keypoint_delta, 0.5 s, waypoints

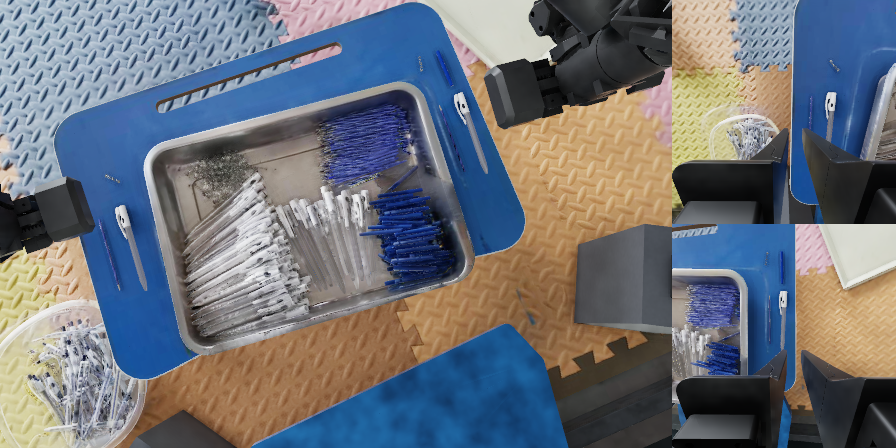R 234 601 254, -18 98 12, 94 14 31, 13. L -359 642 100, -5 99 13, 94 1 34, 13. Camera 761, 0 98 17, 100 0 0

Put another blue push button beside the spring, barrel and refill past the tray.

R500500500496500498504501501 L618509563523500483512500520
